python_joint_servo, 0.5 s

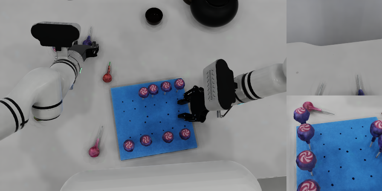R joints 27 95 -125 -64 -90 -53 100, 317 -101 24, 6 58 -81, 100 -10 1, 31. L joints -48 -107 152 49 2 -28 -90, 524 148 24, 70 -10 -71, -14 -99 0, 45. Camera 103 20 774, 33 -3 -94, -8 -100 0
right.servo_j([0.476, 1.663, -2.188, -1.113, -1.565, -0.918, 1.739])
right.gripper.move(0.031)
left.servo_j([-0.836, -1.871, 2.656, 0.856, 0.035, -0.480, -1.568])
left.gripper.move(0.045)

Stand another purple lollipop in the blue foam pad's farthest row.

right.servo_j([0.476, 1.663, -2.193, -1.108, -1.569, -0.920, 1.739])
left.servo_j([-0.869, -1.921, 2.649, 0.744, 0.032, -0.420, -1.567])
left.gripper.move(0.012)
